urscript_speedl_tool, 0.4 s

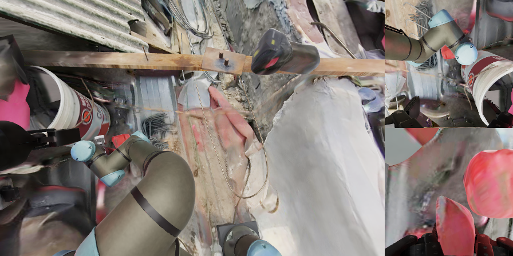R -359 896 200, -3 99 16, 96 -1 27, 43. L -286 370 131, -8 89 46, -99 -2 -13, 88. Camera 887, 5 92 39, 100 -6 0

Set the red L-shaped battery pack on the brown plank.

speedl(in_tool([-0.019, 0.215, -0.181, -0.02, -0.02, -0.24]), a=5) # right
rq_move(248) # right
speedl(in_tool([0.000, 0.000, 0.000, 0.00, 0.00, 0.00]), a=5) # left
rq_move(0) # left
